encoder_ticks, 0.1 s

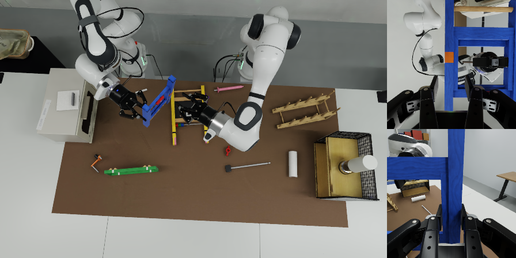R joints 43 -28 -26 -133 84 152 -106, 546 -163 448, 57 80 -19, 82 -57 5, 29. L joints -10 19 -10 -83 -79 74 -74, 475 -27 463, -55 -83 -11, 83 -56 3, 46. Camera 875 42 1449, -27 -1 -96, -4 100 0
2542,1727,1754,537,3009,3783,839,29,1932,2260,1936,1106,1154,2885,1202,46

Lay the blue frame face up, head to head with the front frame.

2556,1747,1746,565,3030,3768,832,0,1933,2262,1936,1108,1156,2882,1202,45
